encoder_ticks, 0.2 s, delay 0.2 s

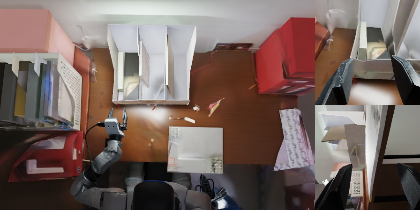R joints 42 -6 -22 18 67 37 75, 58 -206 8, 97 22 -7, -7 -2 -100, 57. L joints -8 52 -14 -41 -65 22 47, 327 161 153, 97 -2 -25, 0 -99 11, 45. Camera 159 -3 1176, 19 0 -98, 1 -100 0
2529,1977,1796,2254,2805,2467,2898,57,1960,2639,1886,1584,1313,2299,2578,45

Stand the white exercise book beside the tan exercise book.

2509,1992,1796,2233,2814,2477,2856,58,1960,2639,1886,1584,1313,2299,2578,46
